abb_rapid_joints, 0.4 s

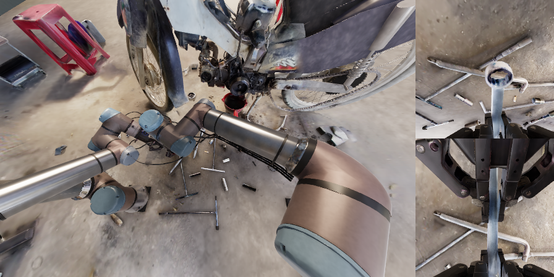R joints 148 -54 67 -104 -90 164, 271 218 163, 0 -1 -100, 97 -26 0, 14. L joints 65 -101 143 -142 -133 76, 288 282 161, -18 -68 -71, 96 -26 1, 13. Camera 72 -2 782, 41 8 -91, 8 -100 -6
T_ROB_R: MoveAbsJ [148.4,-54.0,67.3,-103.8,-90.3,164.0], vmax, fine, tool0;
T_ROB_R: g_MoveTo 14.4;
T_ROB_L: MoveAbsJ [64.6,-100.9,143.0,-142.3,-133.3,76.2], vmax, fine, tool0;
T_ROB_L: g_MoveTo 13.4;

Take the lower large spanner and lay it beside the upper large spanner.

T_ROB_R: MoveAbsJ [148.3,-53.9,67.1,-103.4,-90.0,163.9], vmax, fine, tool0;
T_ROB_R: g_MoveTo 31.9;
T_ROB_L: MoveAbsJ [64.6,-100.8,143.0,-142.4,-133.4,76.2], vmax, fine, tool0;
T_ROB_L: g_MoveTo 0.0;
